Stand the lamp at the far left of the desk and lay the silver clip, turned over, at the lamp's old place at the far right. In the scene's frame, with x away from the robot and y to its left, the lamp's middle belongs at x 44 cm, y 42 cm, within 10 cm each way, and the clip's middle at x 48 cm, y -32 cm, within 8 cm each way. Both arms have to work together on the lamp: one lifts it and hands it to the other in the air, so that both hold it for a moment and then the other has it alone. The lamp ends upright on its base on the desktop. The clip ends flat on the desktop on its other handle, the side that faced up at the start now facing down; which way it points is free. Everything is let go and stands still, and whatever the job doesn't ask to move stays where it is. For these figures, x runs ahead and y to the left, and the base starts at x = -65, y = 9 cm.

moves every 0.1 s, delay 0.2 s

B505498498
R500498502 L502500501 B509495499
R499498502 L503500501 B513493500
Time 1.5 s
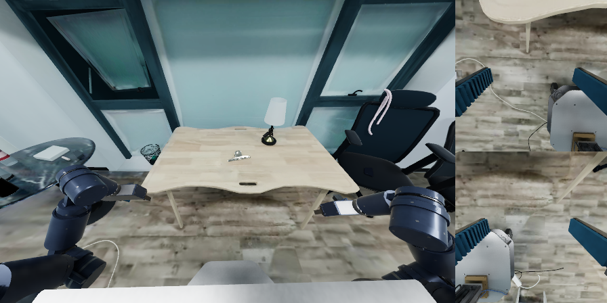C541 R606647312499595531600500503092e640626260 L389648328498596528600501505092e372627269 E500541

R499499501 B517491500
B518490500
R500498502 B519489500
B519489500
B519489500
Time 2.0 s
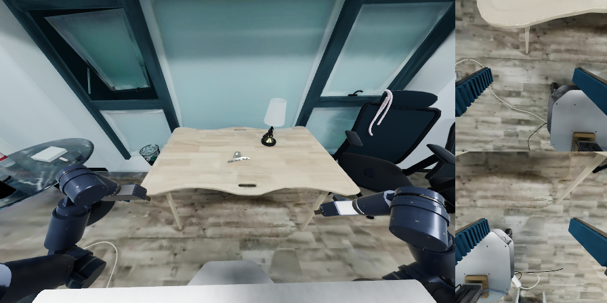C541 R608643312499595531600500502092e641622258 L391644329498596528600501504092e373623270 E500541

B519489500
B518489500
B518489500
B518489500
B518489500
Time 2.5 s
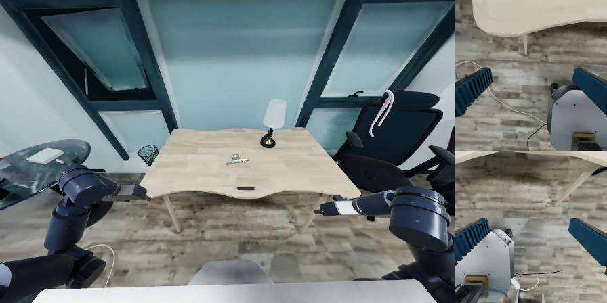C541 R606641316499595531600500503092e639620263 L390642333498596528600501505092e372621274 E500541

B519489500
B519489500
B519489500
B519489500
B518489500
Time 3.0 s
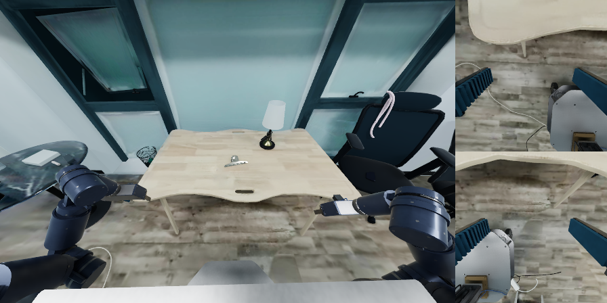C542 R609648312499595531600500503092e643627259 L393649329498596528600501504092e375628269 E500541

B518489500
B518489500
B519489500
B519489500
B519489500
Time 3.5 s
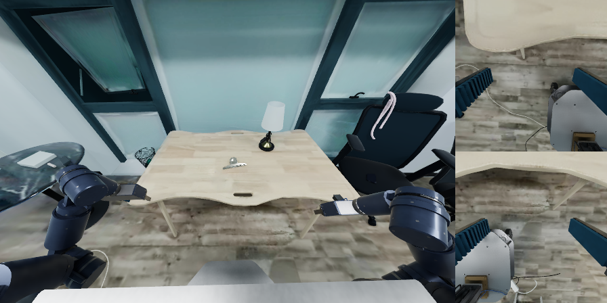C541 R609641311499595531600500503092e642620258 L392643327498596528600501505092e375621267 E500541

B519489500
B518489500
B518489500
B518490500
B519490500
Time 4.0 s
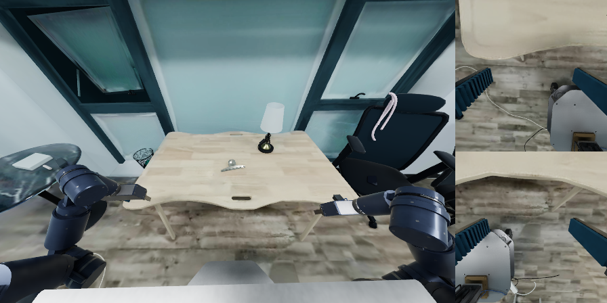C541 R610648310499595531600500503092e643627257 L393649325498596528600501505092e376628266 E500541

B519490500
B519489500
B519489500
B518489500
B518489500
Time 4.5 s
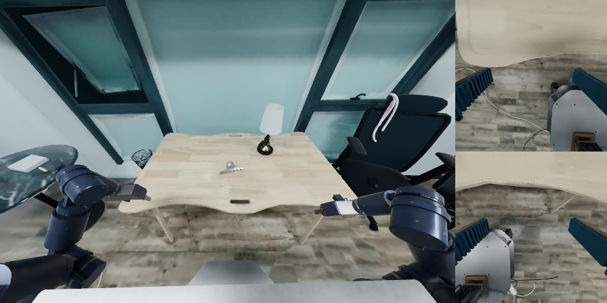C542 R607647312499595531600500503092e641626259 L391648327498596528600501505092e373627268 E500541

B518489500
B519489500
B519489500
B519489500
B519489500
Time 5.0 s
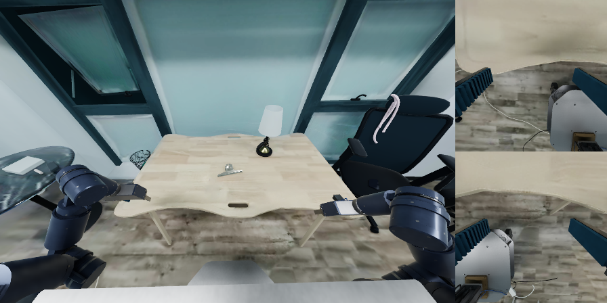C541 R608643312499595531600500503092e642622260 L392644328498596528600501505092e374623268 E500541

B518489500
B518489500
B518489500
B519489500
B519489500
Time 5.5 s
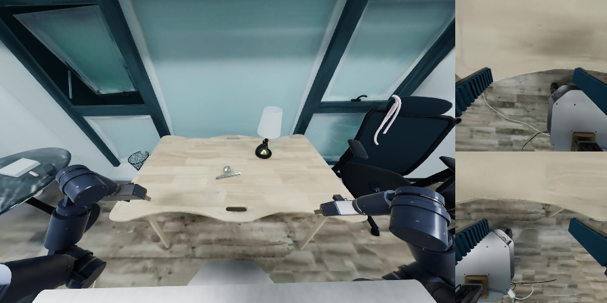C540 R606642313499595531600500502092e639621260 L390643330498596528600501504092e371622271 E500541

B519489500
B519489500
B519489500
B518489500
B518489500
